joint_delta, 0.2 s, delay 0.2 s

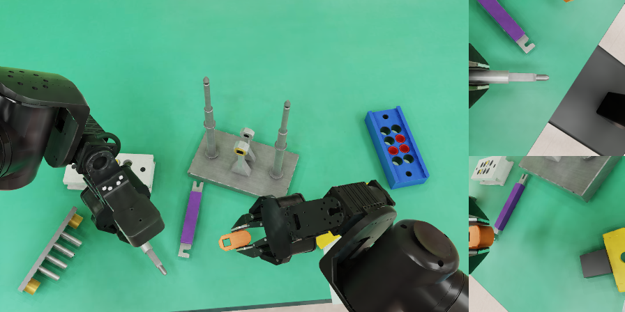R joints -20 -24 47 -106 -154 -28 -64, 409 23 82, 12 61 -79, -94 -19 -29, 24. L joints -93 31 -140 -71 17 -28 -48, 436 194 61, -22 -15 -97, -57 82 1, 15. Camera 150 52 831, 47 -2 -88, -5 -100 0

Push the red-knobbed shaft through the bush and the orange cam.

R596453532374672459688476 L452547514316657806545485
